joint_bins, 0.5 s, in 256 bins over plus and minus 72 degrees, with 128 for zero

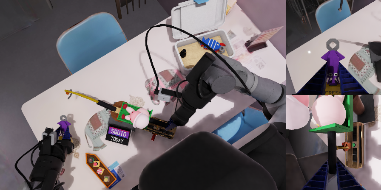R joints -9 -54 6 -135 -94 86 -74, 188 -110 207, -10 68 -72, 47 -61 -64, 18. L joints -14 79 -42 -115 18 10 50, 413 228 135, 68 -48 -56, -62 -78 -8, 26. Camera 174 7 1014, 20 -13 -97, -55 -83 0

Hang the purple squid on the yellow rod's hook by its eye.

128 128 128 128 128 128 128 14 97 117 102 166 125 74 121 30
